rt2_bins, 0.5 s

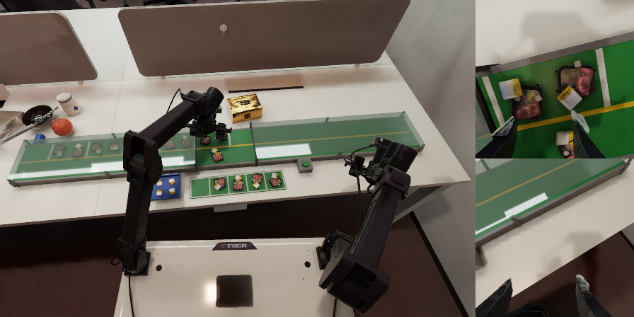R 225 -434 167, 57 -28 -77, -44 -90 0, 57. L 439 83 77, 23 -3 -97, -18 -98 -1, 55. Camera -166 0 866, 54 -2 -84, -3 -100 1

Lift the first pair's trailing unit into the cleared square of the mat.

0 128 128 128 128 128 128 87 130 129 128 127 129 124 93
